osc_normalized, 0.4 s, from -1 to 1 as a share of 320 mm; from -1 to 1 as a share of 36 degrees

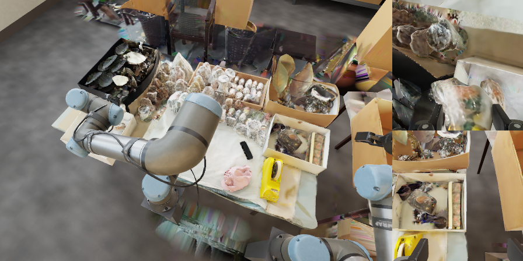R 376 -362 434, 48 0 -88, 3 -100 2, 87. L 245 678 211, 43 11 -90, -86 -24 -44, 58. Camera -156 59 1067, 47 20 -86, 40 -92 0

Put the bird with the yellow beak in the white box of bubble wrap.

[0.000, 0.000, 0.000, 0.000, 0.000, 0.000, -1.00, -0.073, 0.166, -0.073, -0.002, -0.001, 0.083, 0.60]
